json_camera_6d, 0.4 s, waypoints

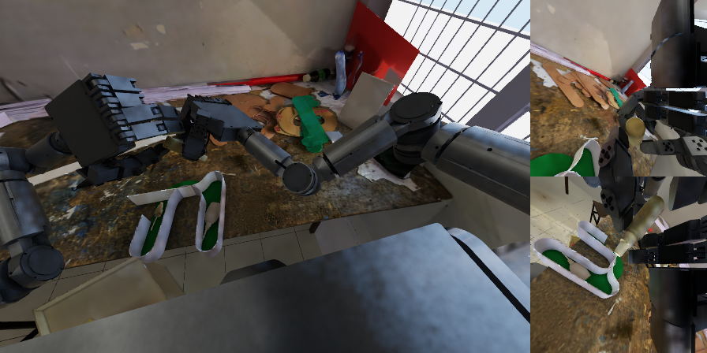R -192 -65 470, -52 71 47, 6 58 -81, 25, tips -108 -51 142, -121 -90 141, -82 -91 138, -51 -80 42, -35 -101 41. L -245 -99 439, 36 -23 90, 47 -79 -39, 59, tips -109 50 146, -129 112 148, -106 130 147, -47 84 39, -29 104 41. Base. Head -14 52. Camera 568, 0 -61 -79
{"right": {"position": [-0.192, -0.065, 0.470], "rotation": [0.849, 0.397, 0.348, 0.063, 0.579, -0.813], "gripper": 0.025, "thumb": [-0.108, -0.051, 0.142], "index": [-0.121, -0.090, 0.141], "middle": [-0.082, -0.091, 0.138], "ring": [-0.051, -0.080, 0.042], "little": [-0.035, -0.101, 0.041]}, "left": {"position": [-0.245, -0.099, 0.439], "rotation": [-0.804, -0.569, 0.173, 0.474, -0.788, -0.392], "gripper": 0.059, "thumb": [-0.109, 0.050, 0.146], "index": [-0.129, 0.112, 0.148], "middle": [-0.106, 0.130, 0.147], "ring": [-0.047, 0.084, 0.039], "little": [-0.029, 0.104, 0.041]}, "base": [0.000, 0.000, 0.000], "head": [-0.251, 0.900]}

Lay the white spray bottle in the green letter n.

{"right": {"position": [-0.192, -0.064, 0.471], "rotation": [0.849, 0.397, 0.348, 0.062, 0.579, -0.813], "gripper": 0.020, "thumb": [-0.108, -0.051, 0.142], "index": [-0.122, -0.090, 0.142], "middle": [-0.082, -0.091, 0.138], "ring": [-0.052, -0.080, 0.041], "little": [-0.035, -0.101, 0.041]}, "left": {"position": [-0.239, -0.098, 0.440], "rotation": [-0.803, -0.568, 0.178, 0.474, -0.791, -0.386], "gripper": 0.056, "thumb": [-0.109, 0.050, 0.146], "index": [-0.129, 0.112, 0.148], "middle": [-0.106, 0.130, 0.147], "ring": [-0.047, 0.084, 0.039], "little": [-0.029, 0.104, 0.041]}, "base": [0.000, 0.000, -0.003], "head": [-0.248, 0.895]}
